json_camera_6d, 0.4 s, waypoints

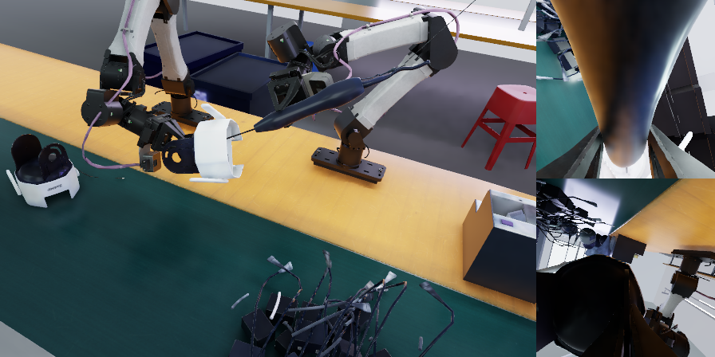R -175 -68 808, 88 47 -1, 16 -28 95, 3. L 31 -128 741, -24 73 -64, -38 -68 -63, 35. Camera 580, 7 -81 -58
{"right": {"position": [-0.175, -0.068, 0.808], "rotation": [-0.445, 0.836, 0.321, 0.158, -0.279, 0.947], "gripper": 0.003}, "left": {"position": [0.031, -0.128, 0.741], "rotation": [0.892, -0.098, -0.441, -0.384, -0.679, -0.626], "gripper": 0.035}}

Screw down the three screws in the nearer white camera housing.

{"right": {"position": [-0.171, -0.071, 0.809], "rotation": [-0.423, 0.850, 0.315, 0.141, -0.282, 0.949], "gripper": 0.000}, "left": {"position": [0.039, -0.129, 0.740], "rotation": [0.890, -0.020, -0.455, -0.342, -0.691, -0.637], "gripper": 0.000}}
